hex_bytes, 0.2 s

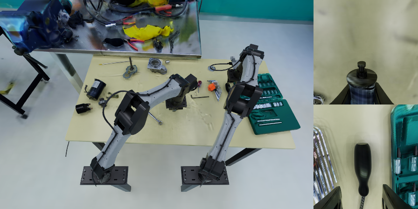R 429 761 606, 3 98 20, 100 -4 3, 42. L 89 787 449, -3 99 12, 100 2 6, 22. Camera 845, 0 86 51, 100 1 0

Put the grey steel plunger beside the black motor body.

7125997E582D7717049139295BC84180B7C87E7FFF
